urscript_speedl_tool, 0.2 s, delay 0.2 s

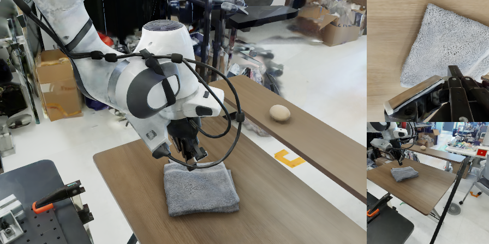R 18 518 595, 15 99 8, -49 0 87, 0. Camera 625, 0 55 83, 100 0 0

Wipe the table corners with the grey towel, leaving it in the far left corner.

speedl(in_tool([0.001, -0.001, 0.002, 0.00, 0.00, 0.00]), a=5)
rq_move(255)
